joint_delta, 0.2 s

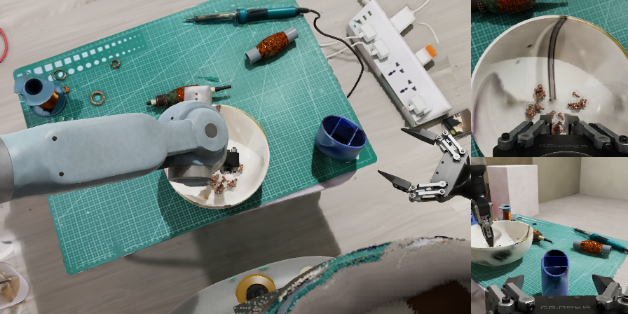R joints -104 52 39 88 29 30 -41, 272 -301 124, 73 61 -31, 64 -77 0, 85. L joints -19 -73 93 -93 -143 14 -46, 356 -16 53, 5 -12 -99, -33 -94 10, 17. Camera 107 40 1080, 25 -9 -97, -34 -94 0

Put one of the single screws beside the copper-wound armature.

R501508509501496494488501 L521493471524442453472499
